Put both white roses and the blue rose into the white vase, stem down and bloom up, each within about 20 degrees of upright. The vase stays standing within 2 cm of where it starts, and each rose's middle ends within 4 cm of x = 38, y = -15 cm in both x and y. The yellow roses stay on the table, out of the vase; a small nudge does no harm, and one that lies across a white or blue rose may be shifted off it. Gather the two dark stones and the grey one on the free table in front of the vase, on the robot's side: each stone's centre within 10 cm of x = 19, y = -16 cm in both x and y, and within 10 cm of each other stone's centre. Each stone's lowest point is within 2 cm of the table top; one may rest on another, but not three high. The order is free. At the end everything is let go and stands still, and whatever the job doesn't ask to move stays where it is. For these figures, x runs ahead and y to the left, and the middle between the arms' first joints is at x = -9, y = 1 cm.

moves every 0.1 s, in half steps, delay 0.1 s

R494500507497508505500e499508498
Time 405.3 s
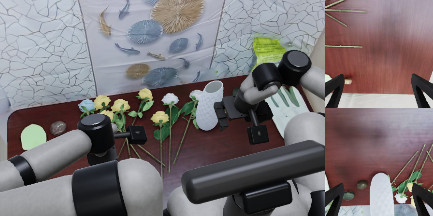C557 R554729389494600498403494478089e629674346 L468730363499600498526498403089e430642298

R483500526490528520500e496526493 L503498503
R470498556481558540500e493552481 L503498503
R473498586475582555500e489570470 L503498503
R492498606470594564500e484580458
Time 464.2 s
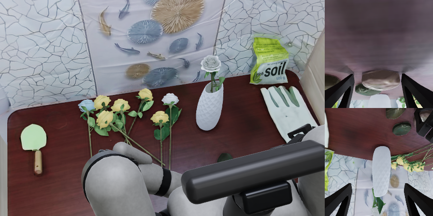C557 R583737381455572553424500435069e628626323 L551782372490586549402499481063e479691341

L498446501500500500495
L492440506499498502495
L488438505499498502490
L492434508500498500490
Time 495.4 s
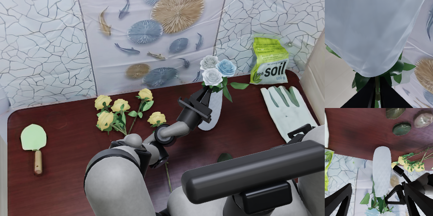C557 R583737381455572553424500435069e628626323 L540727424555464575418491556011e486689344

L501504496
L503504497
L503504497
L503504497
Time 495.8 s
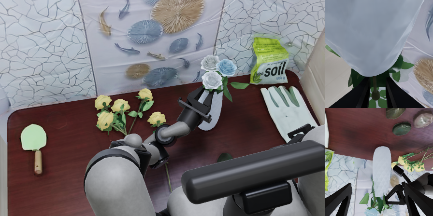C557 R583737381455572553424500435069e628626323 L540727424554464576417492556020e485688344

L488502474500506500500
L471500453500510500500
L442494453499510502540
L427488470501506502540
L435484480501506502538
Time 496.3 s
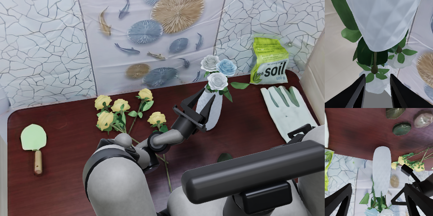C557 R583737381455572553424500435069e628626323 L535726416560465572422493562042e479686344

L466490489500504500519
L475492493500504500508
L469490498
L469486498
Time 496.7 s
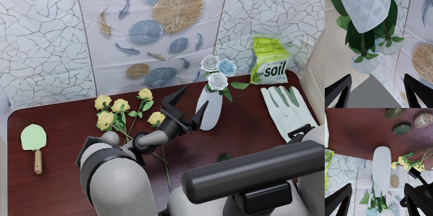C557 R583737381455572553424500435069e628626323 L528725413563465570424492564070e473683343

L466490501500500500500
L475490501
L481492501500502500500e477500492
L483492502e479500492
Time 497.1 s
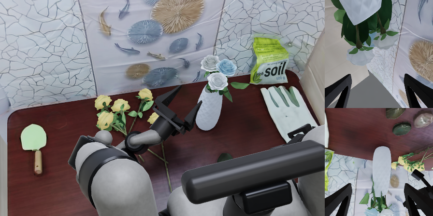C557 R583737381455572553424500435069e628626323 L523723412563465569425492566070e469681342

L484500500
L485504496
L488500497500502500500
L488500499
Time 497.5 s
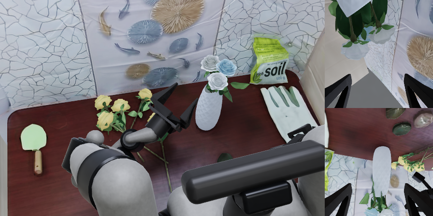C557 R583737381455572553424500435069e628626323 L521721412564464568425492566070e467680341

L491500502
L495498505
L497498503
L497498503
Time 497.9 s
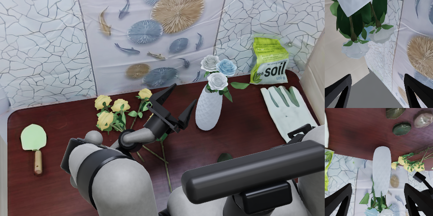C557 R583737381455572553424500435069e628626323 L520721412565464567426492567070e466680341

L497500503
hold
hold
hold
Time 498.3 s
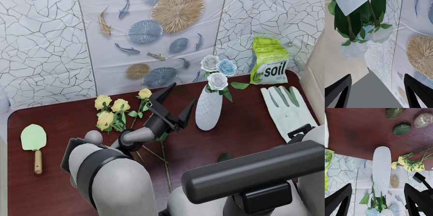C557 R583737381455572553424500435069e628626323 L520721413564464568426492566070e466680341

hold
hold
hold
hold
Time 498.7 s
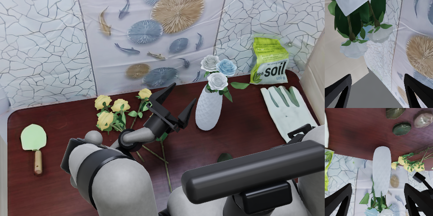C557 R583737381455572553424500435069e628626323 L520721413564464568425492566070e466680341

hold
hold
hold
hold
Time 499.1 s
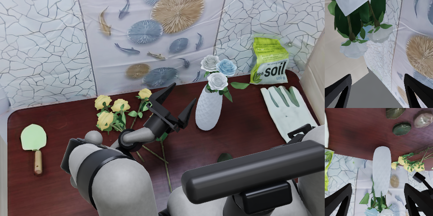C557 R583737381455572553424500435069e628626323 L520721413564464568425492566070e466680341

hold
hold
hold
hold
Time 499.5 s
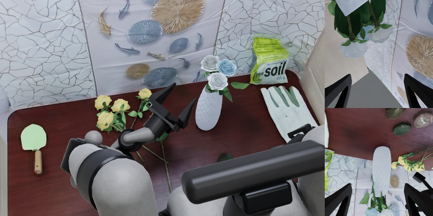C557 R583737381455572553424500435069e628626323 L520721413564464568425492566070e466680341

done
